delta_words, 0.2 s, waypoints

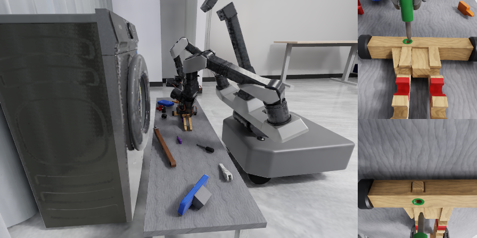R 16 391 1237, 5 63 -78, 100 1 7, 10. L 39 440 1122, -5 78 63, 100 -1 8, 42. Camera 770, 0 37 93, 100 1 0

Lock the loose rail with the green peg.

R left 2 up 2 away 1 tipaway 5 tipleft 2 close 10 L down 1 tipaway 0 close 42
